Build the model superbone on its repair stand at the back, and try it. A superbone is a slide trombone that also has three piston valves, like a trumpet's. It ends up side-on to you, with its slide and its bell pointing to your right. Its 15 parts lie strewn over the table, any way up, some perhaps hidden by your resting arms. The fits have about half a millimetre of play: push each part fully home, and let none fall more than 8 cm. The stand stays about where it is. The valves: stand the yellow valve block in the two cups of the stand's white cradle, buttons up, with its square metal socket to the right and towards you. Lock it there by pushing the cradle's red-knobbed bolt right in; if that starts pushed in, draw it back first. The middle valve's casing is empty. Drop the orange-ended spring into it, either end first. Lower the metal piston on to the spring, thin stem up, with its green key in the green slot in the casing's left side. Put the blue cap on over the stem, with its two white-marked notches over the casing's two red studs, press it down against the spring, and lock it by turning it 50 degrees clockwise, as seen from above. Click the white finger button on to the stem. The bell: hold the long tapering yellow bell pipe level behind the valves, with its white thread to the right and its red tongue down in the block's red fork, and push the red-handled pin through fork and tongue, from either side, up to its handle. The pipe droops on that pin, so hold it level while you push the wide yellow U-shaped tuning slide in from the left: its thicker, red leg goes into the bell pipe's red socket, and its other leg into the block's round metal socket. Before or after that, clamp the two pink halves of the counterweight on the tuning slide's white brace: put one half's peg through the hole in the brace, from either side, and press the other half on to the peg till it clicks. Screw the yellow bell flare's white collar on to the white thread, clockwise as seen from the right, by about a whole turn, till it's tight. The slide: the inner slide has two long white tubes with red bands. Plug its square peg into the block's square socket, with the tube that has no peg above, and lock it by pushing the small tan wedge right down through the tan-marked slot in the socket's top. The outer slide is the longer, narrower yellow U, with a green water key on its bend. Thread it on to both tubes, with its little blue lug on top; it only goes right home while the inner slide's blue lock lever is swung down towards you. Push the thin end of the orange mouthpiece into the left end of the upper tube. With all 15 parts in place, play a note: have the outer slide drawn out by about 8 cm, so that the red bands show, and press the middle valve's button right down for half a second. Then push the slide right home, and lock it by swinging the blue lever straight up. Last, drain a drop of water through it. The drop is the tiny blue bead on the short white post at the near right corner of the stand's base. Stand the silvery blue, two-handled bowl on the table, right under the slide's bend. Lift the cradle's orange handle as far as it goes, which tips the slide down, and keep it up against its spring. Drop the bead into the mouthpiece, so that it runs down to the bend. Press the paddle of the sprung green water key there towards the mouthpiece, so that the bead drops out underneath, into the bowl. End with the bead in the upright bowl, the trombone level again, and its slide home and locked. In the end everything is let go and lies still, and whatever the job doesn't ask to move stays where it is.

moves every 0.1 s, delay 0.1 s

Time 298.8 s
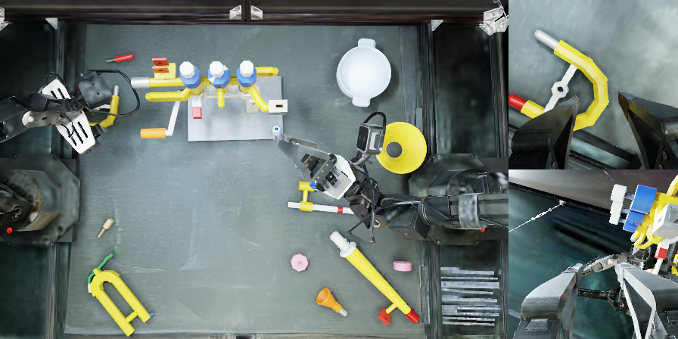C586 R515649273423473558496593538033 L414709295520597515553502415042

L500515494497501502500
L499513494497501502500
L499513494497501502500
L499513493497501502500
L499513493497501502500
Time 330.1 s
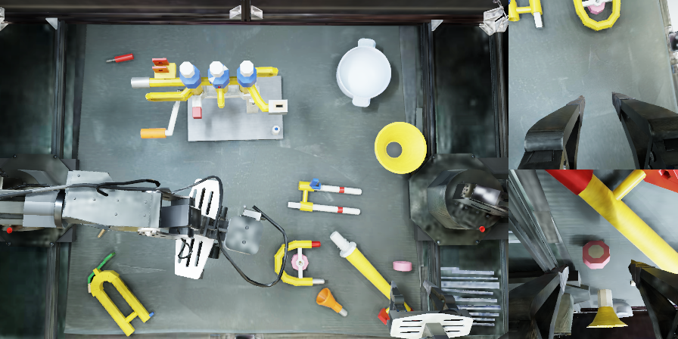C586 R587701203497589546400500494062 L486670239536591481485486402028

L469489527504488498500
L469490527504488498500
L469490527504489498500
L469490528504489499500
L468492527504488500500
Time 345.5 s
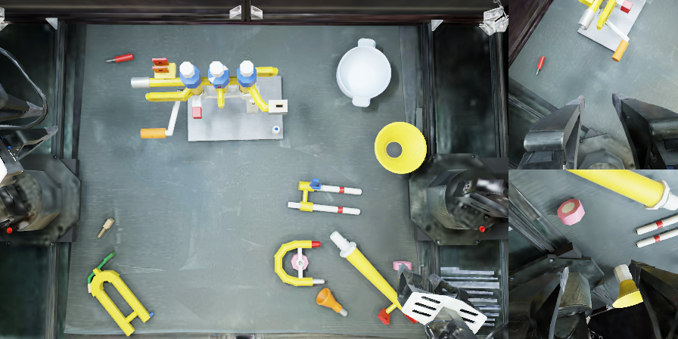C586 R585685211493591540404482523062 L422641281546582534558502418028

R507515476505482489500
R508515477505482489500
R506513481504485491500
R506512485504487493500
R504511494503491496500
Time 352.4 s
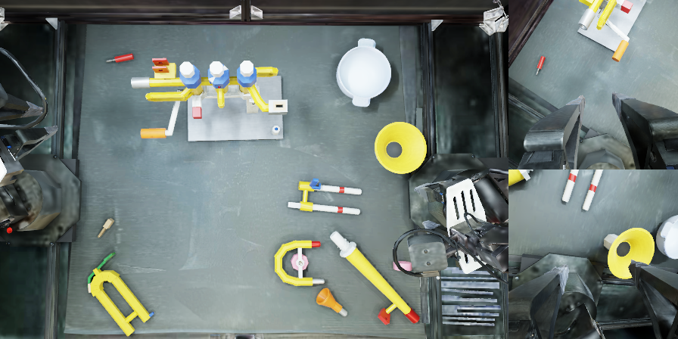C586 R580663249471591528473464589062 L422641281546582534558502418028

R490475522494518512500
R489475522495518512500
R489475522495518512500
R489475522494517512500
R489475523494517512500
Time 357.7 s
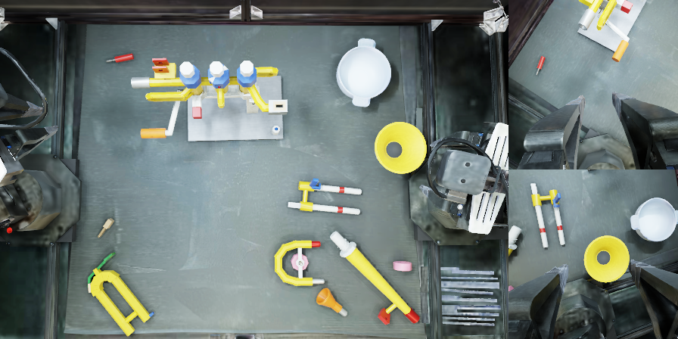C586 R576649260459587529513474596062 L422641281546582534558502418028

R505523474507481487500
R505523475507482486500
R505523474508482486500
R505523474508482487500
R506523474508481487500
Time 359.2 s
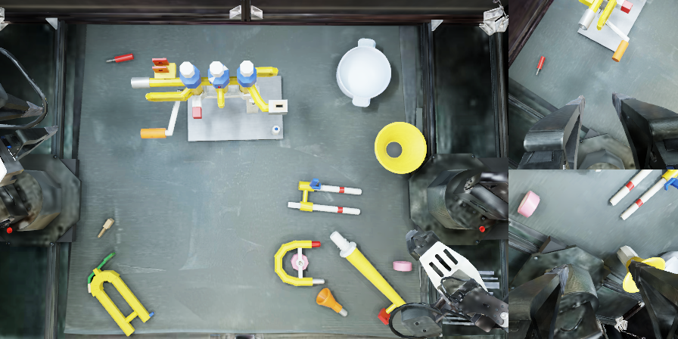C586 R582675226485593533424468556062 L422641281546582534558502418028

R505518472506481489500
R505517471506481489500
R506517471506481489500
R506517472505481489500
R506517472505481489500
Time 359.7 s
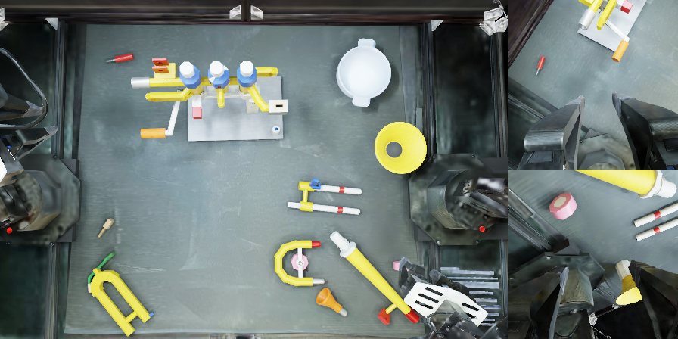C586 R584683215491592539408478532062 L422641281546582534558502418028

R506517472505481489500
R506517472505481489500
R506516473505482489500
R506514478505485491500
R505513482504487493500
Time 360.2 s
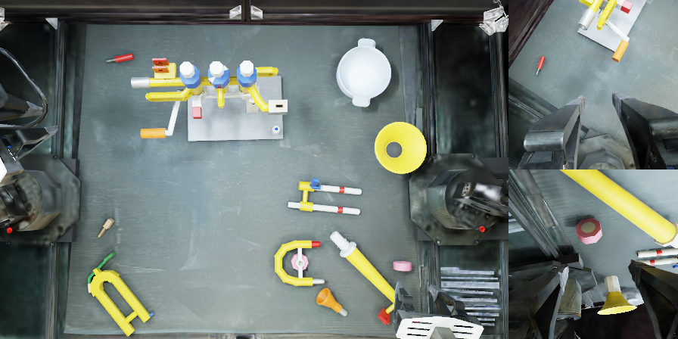C586 R586692203496589545400494502062 L422641281546582534558502418028

R504513490502491495500
R503513497501494497500
R502508500500497499500
R503507503
R503507507
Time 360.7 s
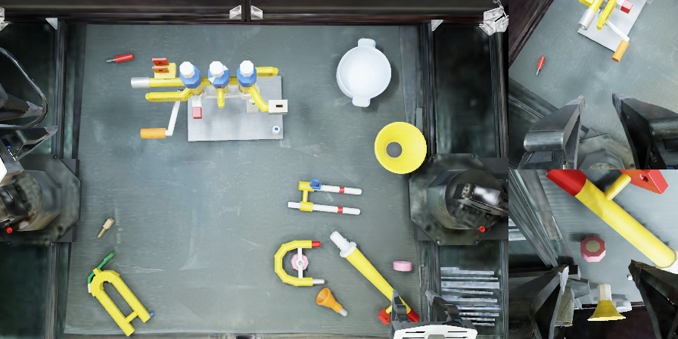C586 R587697200496589546400499495062 L422641281546582534558502418028

R503507508
R503504507
R503504507
R502505508
R502505508
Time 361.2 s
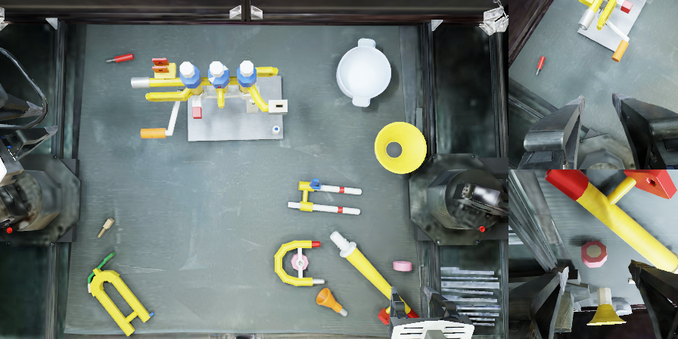C586 R587699201496589546400499494062 L422641281546582534558502418028

R502505507
R502502506
R502501506
R502500506
R502500505
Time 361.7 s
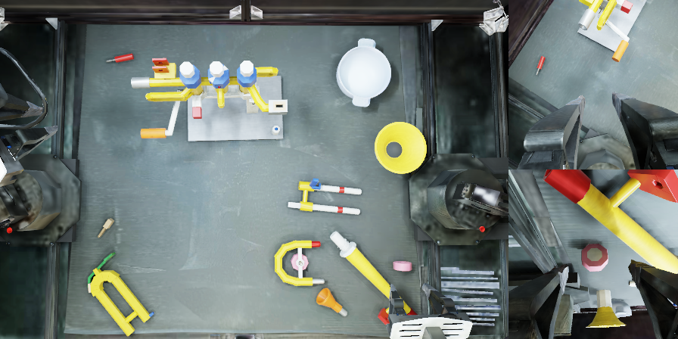C586 R587701202496589546400499493062 L422641281546582534557502418028

R502499505
R502499505
R502499505
R502499505
R502499505
R502499505
R502499505
R502499505
R502499505
R501499503
R501499502
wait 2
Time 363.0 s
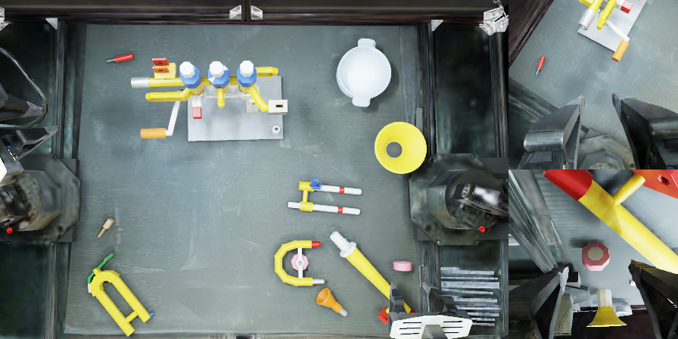C586 R587701203496588547400499493062 L422641281546582534557502418028

hold
hold
R500498500
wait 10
R498493507498506504500
R497487515496511507500
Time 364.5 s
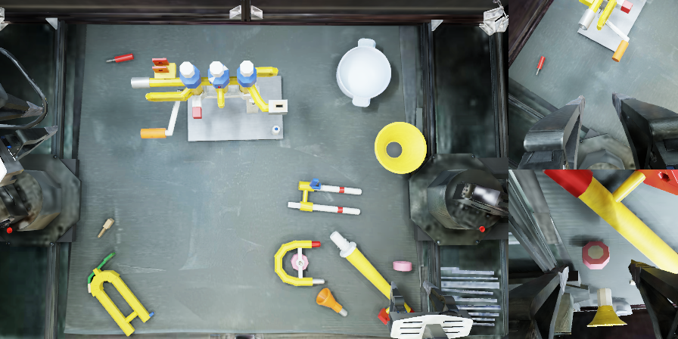C586 R588700204496589546400498495062 L422641281546582534557502418028

R495481521495516510500
R494480525495518511500
R494480526494518511500
R494480526494518512500
R494480526495518512500
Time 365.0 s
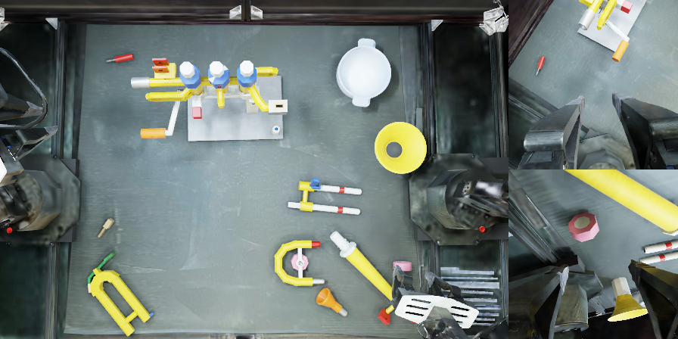C586 R586692213493592540403484520062 L422641281546582534557502418029

R495480527495518512500
R495480527495518511500
R494480526495518511500
R494480526495519511500
R494480526495519512500
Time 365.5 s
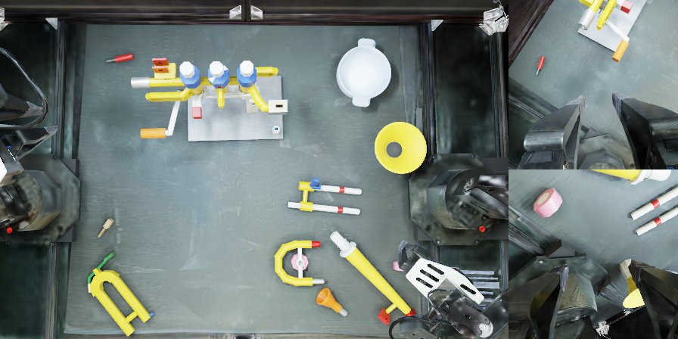C586 R583681225486593533419470550062 L422641281546582534557502418029

R493480526495519512500
R493481526495518511500
R493481526496519511500
R494480526496519511500
R494480526496519511500
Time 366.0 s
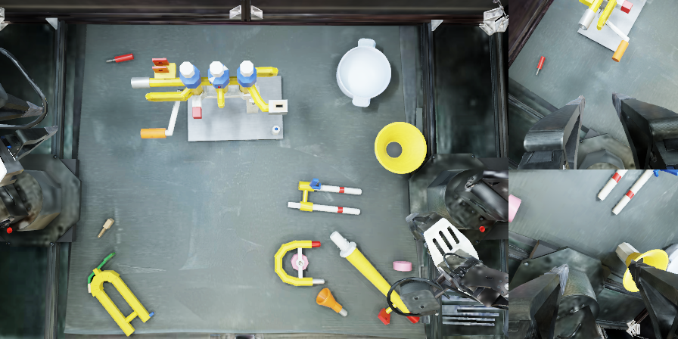C586 R581672237478593529443464574062 L422641281546582534557502418029

R493480525495519511500
R491479525495519512500
R490476524495519512500
R490475524495519512500
R490475524494520512500
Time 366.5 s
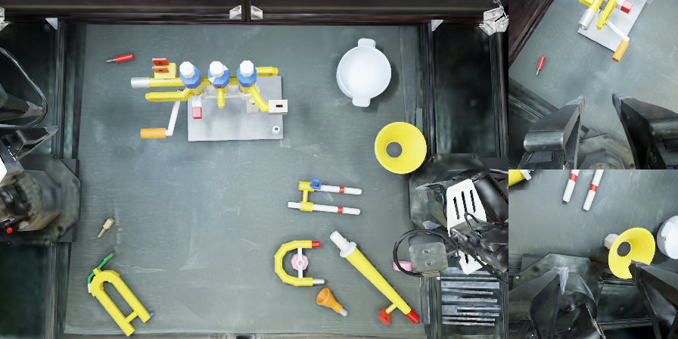C586 R580663248471591528473464589062 L422641281546582534557502418029

R490475524494519513500
R489474524494519513500
R488474524495518513500
R488474525495518512500
R489474525494518512500
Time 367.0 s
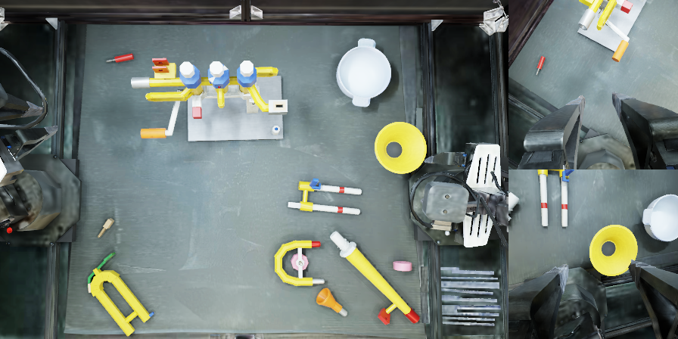C586 R578655258463589529503470595062 L422641281546582534557502418029

R489473525494519513500
R488473526495519513500
R488474525495517512500
R488477523496515511500
R489479522496514510500
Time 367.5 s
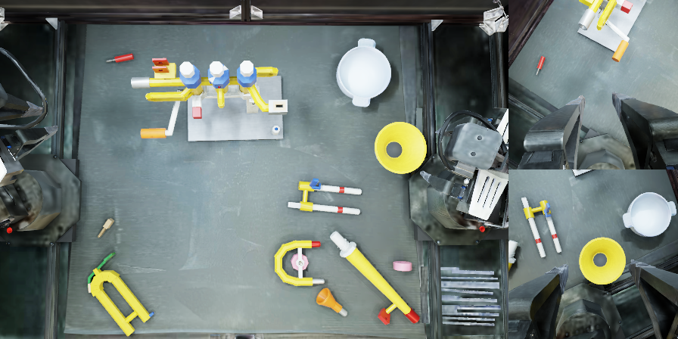C586 R576645269457584533535483592062 L422641281546582534557502418029

R489484517497509507500
R490486515497508505500
R490489512498506504500
R491491510499504504500
R491492509499503503500
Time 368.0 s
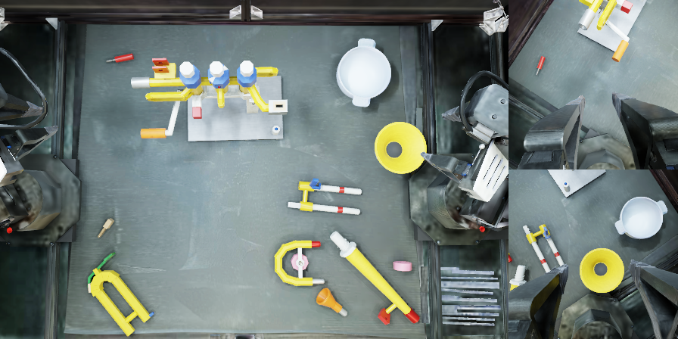C586 R575640274454581535549491586062 L422641281546582534557502418029

R492493509499503502500
R492493508
R493494507
R493495506
R493496505
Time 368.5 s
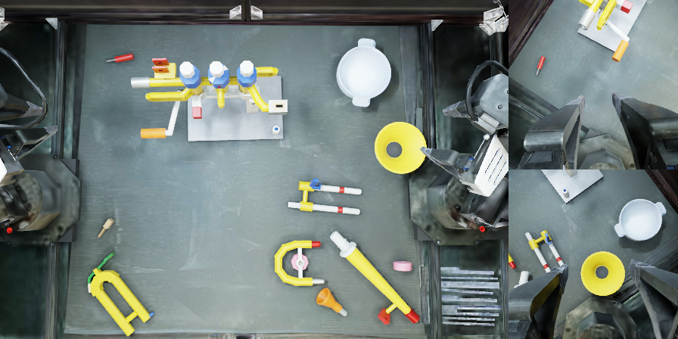C586 R574639276453581536553493585062 L422641281546582534557502418029

R493496505
R493497505
R493497505
R494497505
R493497505
R493497505
R494497505
R494497504
R493497505
R494497505
R493497505
R493497505
R494497504
R494497505
R493497505
R493497505
R494497504
R493497505
R494497505
R493497505
R493497505
R493497505
R493497505
R495503496502495497500
R498509486504489493500
R500516476505483490500
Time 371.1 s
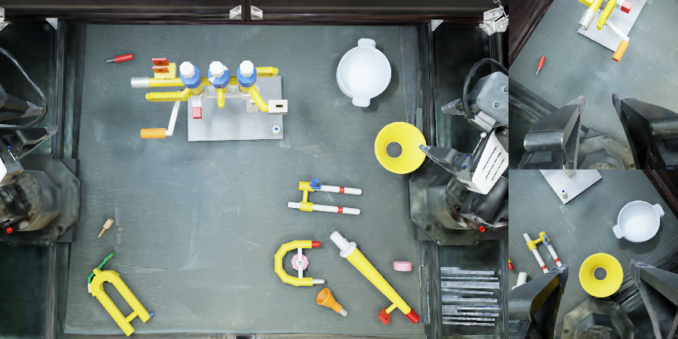C586 R573639276453581536550491586062 L422641281546582534557502418029

R503521472505481488500
R505522473506481487500
R506522473506482487500
R506523474506482487500
R506523474507481487500
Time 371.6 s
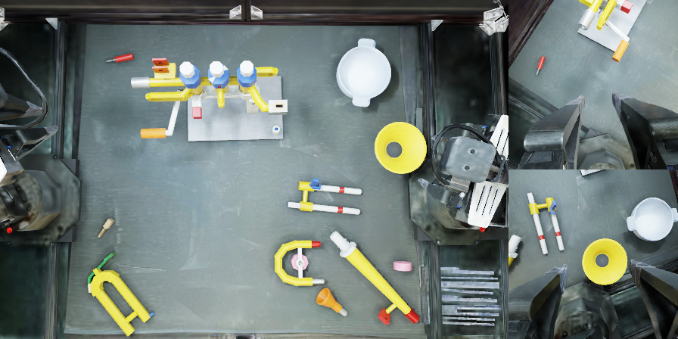C586 R575646264458586530522477595062 L422641281546582534557502418029

R507523475507482487500
R506522474507481487500
R506523475507481487500
R506523475508482486500
R506523475508482486500
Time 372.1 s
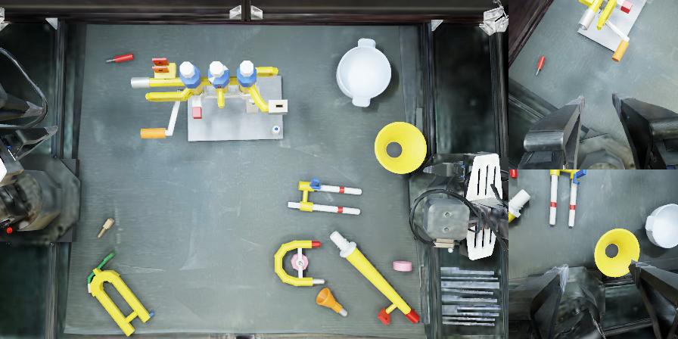C586 R577655251465590527486467593062 L422641281546582534557502418029

R506523475508482487500
R506522475508482487500
R507522475508482487500
R507522475508482487500
R507522475508481487500
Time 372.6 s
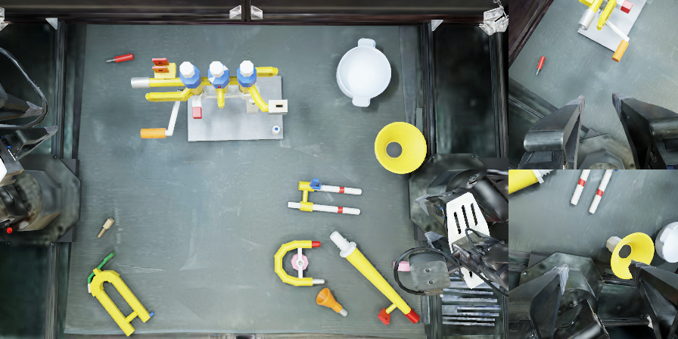C586 R579663240474592528458463583062 L422641281546582534558502418029

R507523475508480487500
R507522475507481488500
R507522475507481488500
R507521475507481488500
R507520475507481488500
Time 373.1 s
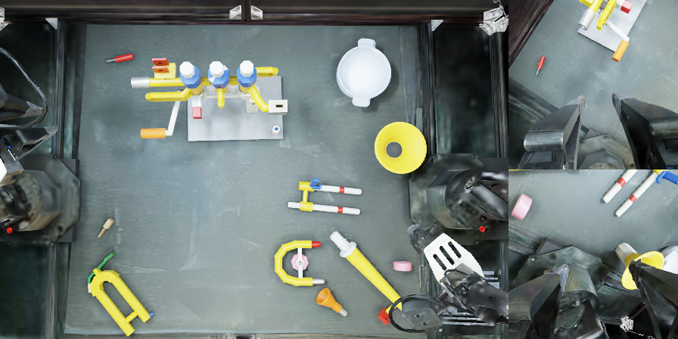C586 R582673228483593532428466561062 L422641281546582534558502418029

R506519475507481488500
R505518473506481489500
R505517472506481489500
R506517472506481489500
R506517472505480489500
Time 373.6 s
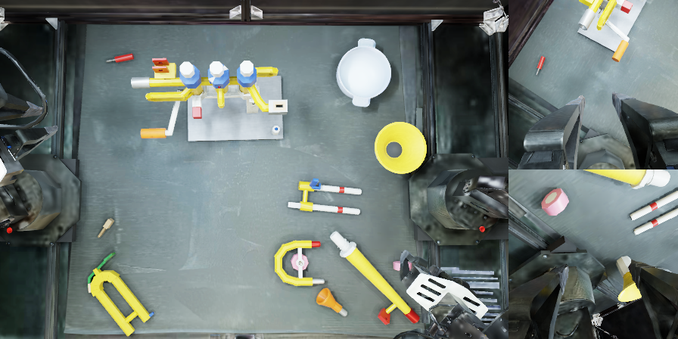C586 R584682217490592539409476535062 L422641281546582534558502418029

R506517472505481488500
R506517472505481488500
R506516473505482489500
R506516474505482490500
R506514478504484491500
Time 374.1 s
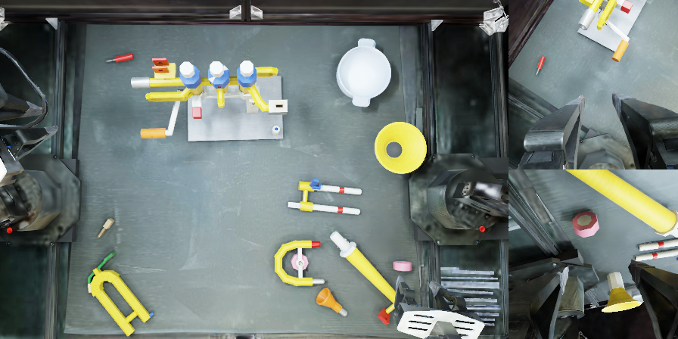C586 R586690205495589545401491506062 L422641281546582534558502418029

R506513482504486492500
R504513491502491495500
R503513497501494497500
R502508501500497499500
R503506505
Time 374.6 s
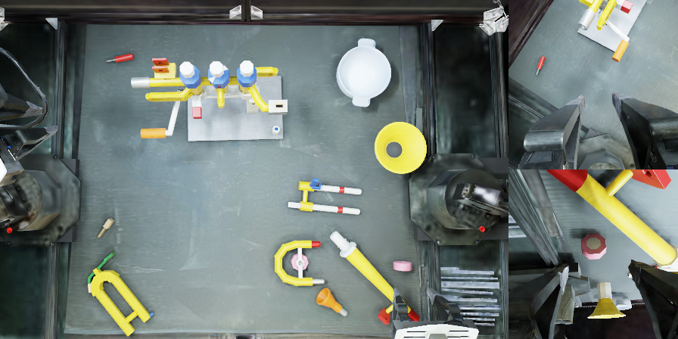C586 R587696200496588547400499495062 L422641281546582534558502418029

R503506507
R503506508
R502504507
R502504508
R502505508
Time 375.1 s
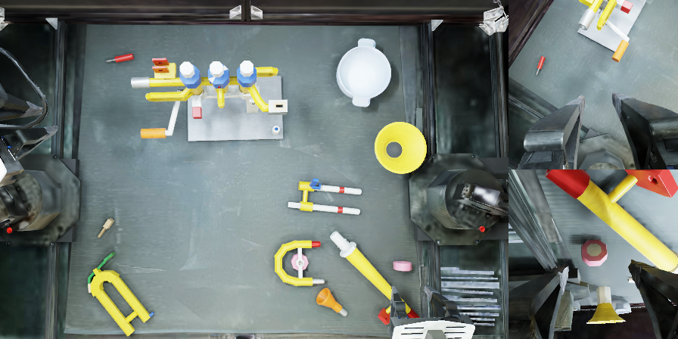C586 R587699201496588546400499493062 L422641281546582534558502418029

R502505508
R502504508
R502502507
R502500506
R502499505
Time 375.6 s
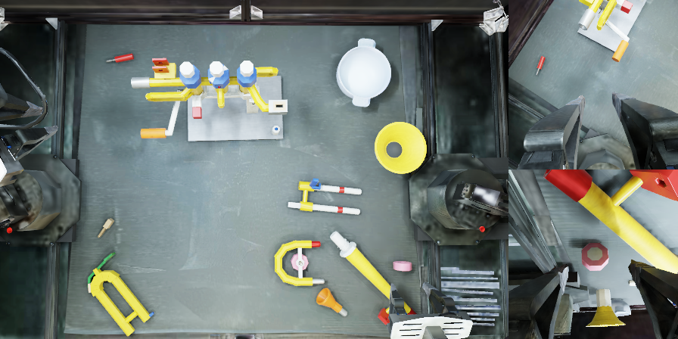C586 R587701202496589546400499493062 L422641281546582534557502418029

R502499506
R502499506
R502499506
R501499505
R501499505
R501498504
R501498504
R501498503
R501499504
R501499503
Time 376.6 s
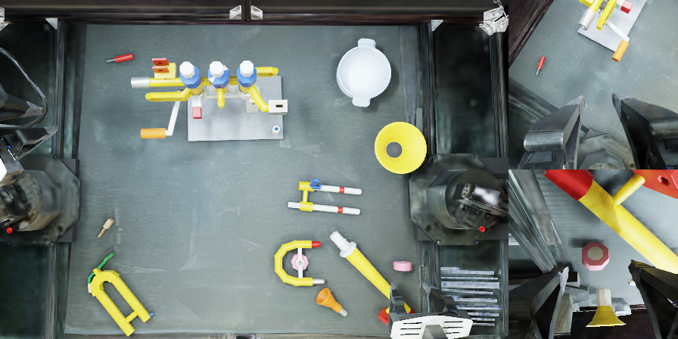C586 R587701203496588547400499493062 L422641281546582534558502418029

R500498502
R500498502
R500498502
R500498502
R500498502
R500498502
R500498502
R500498502
R500498502
R500498501
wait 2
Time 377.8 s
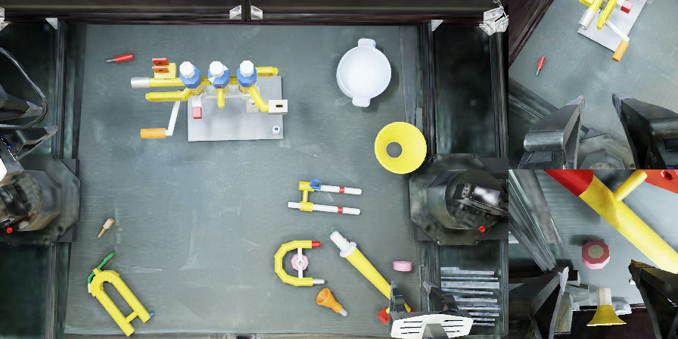C586 R588701204496588547400499493062 L422641281546582534558502418029

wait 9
R499494507498505503500
R497487514496511507500
R496483521495516510500
R495481524495517511500
R495481525495518511500
R495481526495518511500
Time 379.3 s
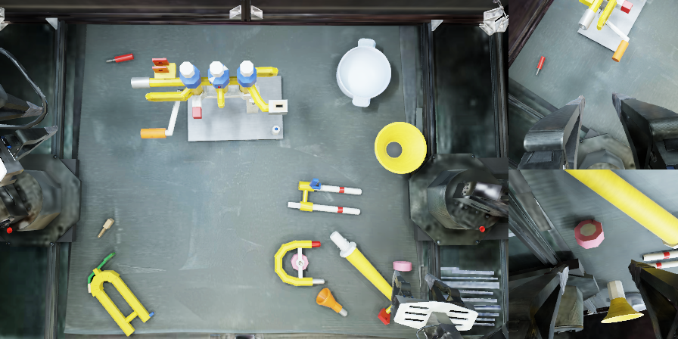C586 R586693211493591541402486514062 L422641281546582534558502418029

R495481526495518511500
R495481525495518511500
R495481525495518511500
R494482525496518512500
R494482525496518512500
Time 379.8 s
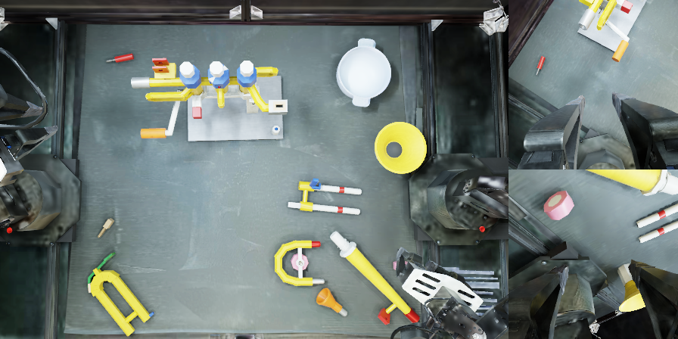C586 R584685221488593535412474539062 L422641281546582534558502418029

R494482525495518511500
R494481525495518511500
R494481525495519511500
R494482524496519511500
R494482524496519511500
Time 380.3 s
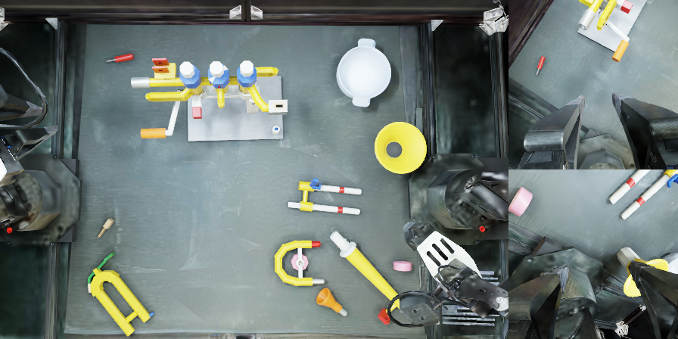C586 R582675233481593530434465566062 L422641281546582534558502418029

R494482524496519511500
R494481525496519511500
R493481525496518511500
R493480524495519511500
R491478523495519511500
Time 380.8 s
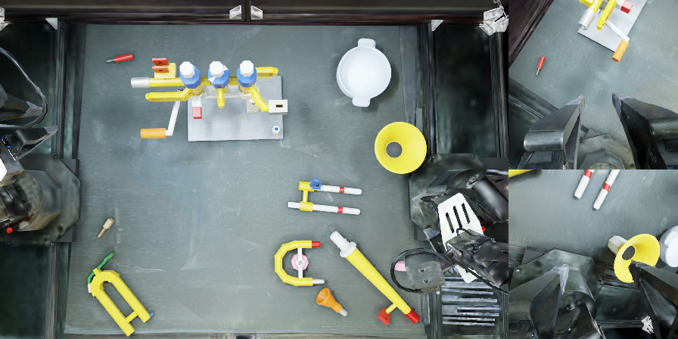C586 R580667244473592528460463584062 L422641281546582534558502418029

R490477522495519512500
R490476523495519512500
R490476523494519512500
R490476523494519512500
R489476523494518512500
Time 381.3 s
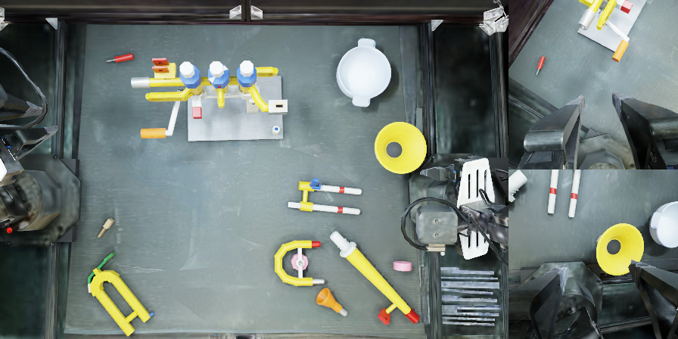C586 R579658255466590528492467594062 L422641281546582534558502418029

R489476523495518512500
R489475523495518512500
R489475524495518512500
R488475524494518513500
R489476524495518512500
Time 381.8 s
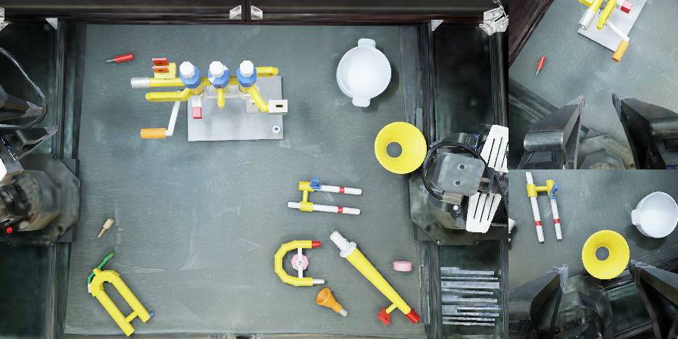C586 R576649265459586531523477595062 L422641281546582534558502418029

R489477524495517511500
R489480520496514510500
R489482519496512508500
R490485516497509506500
R491488514497507505500
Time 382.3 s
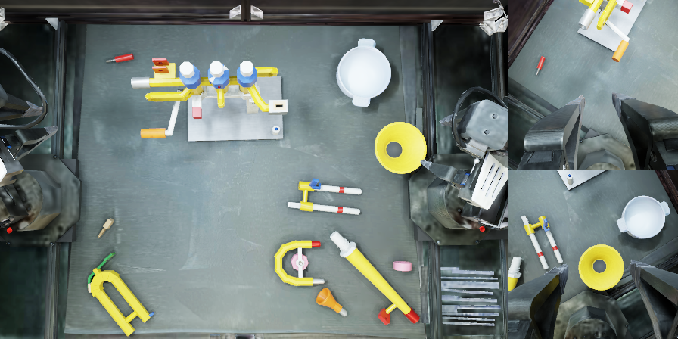C586 R575642273454582534545488588062 L422641281546582534558502418029

R491490512498506504500
R491492510498505503500
R492493508499503502500
R492494507499503502500
R493495507499503502500
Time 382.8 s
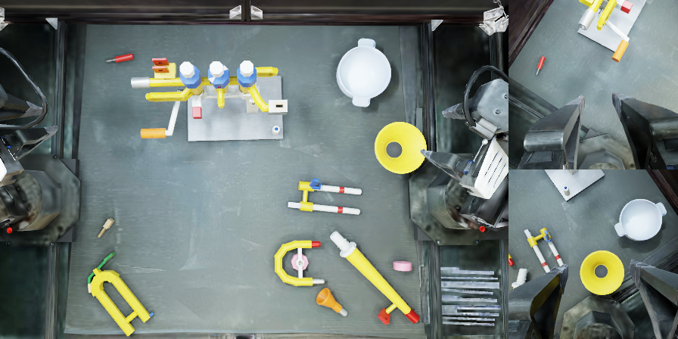C586 R574639275453581536551492586062 L422641281546582534558502418029

R493495507
R493496506
R493497505
R493497505
R493497505
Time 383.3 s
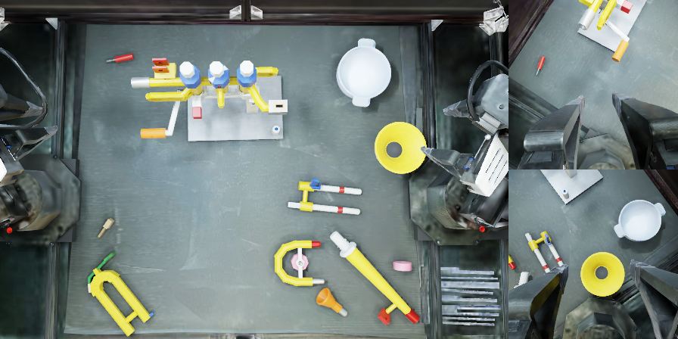C586 R574639276452580536553493585062 L422641281546582534558502418029

R493498504
R494497505
R494498505
R493498505
R493498504
R493498504
R494497504
R494497504
R493498504
R494498505
R494498505
R493498504
R494498504
R494498504
R494498505
R494498505
R494498504
R494498504
R494498504
R494498505
R494498505
R495498504
R495498503
R496498503
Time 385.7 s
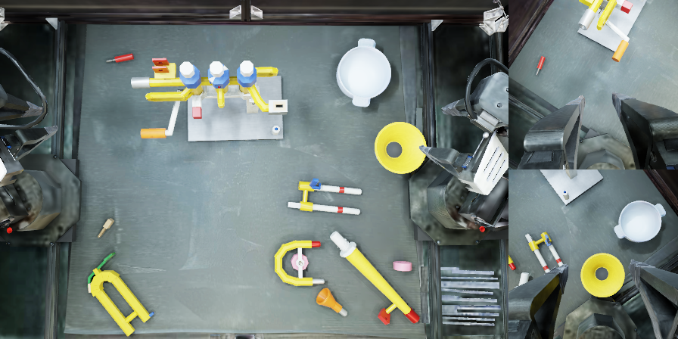C586 R573639276453580536553493585062 L422641281546582534558502418029

R497499502
R497498502
R497498502
R497499501
R498499501
R498499502
R499505493502495496500
R500511484503489493500
R501517475504483490500
R504522473505482488500
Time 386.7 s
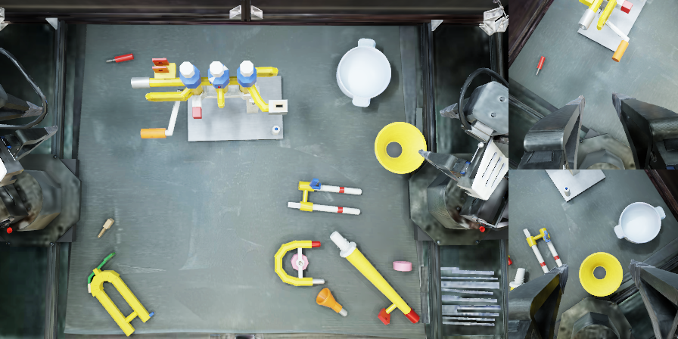C586 R573640274453581535546488588062 L422641281546582534558502418029

R505523473506481487500
R505523473506481487500
R506523475507482487500
R506523475507482487500
R506522475507481487500
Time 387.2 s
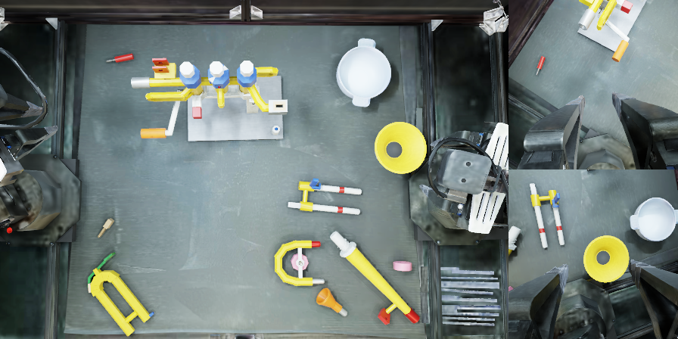C586 R576649260459586529513474596062 L422641281546582534558502418029

R505522475507481486500
R505523475508482486500
R506524475508482486500
R506523475508481487500
R506523475508482487500
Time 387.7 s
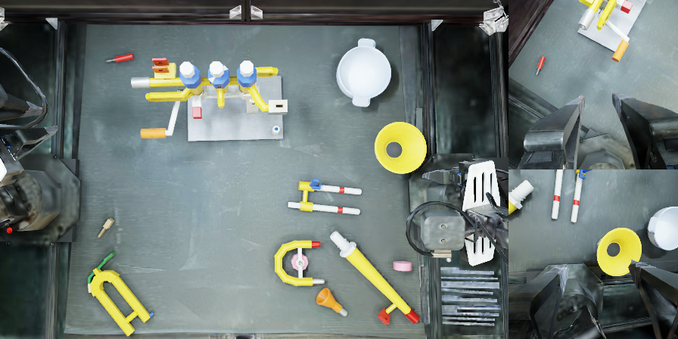C586 R578656250466590527482466592062 L422641281546582534558502418029

R506522475508482487500
R506522475508482487500
R506523475508482487500
R506522475508481487500
R507522475508481487500
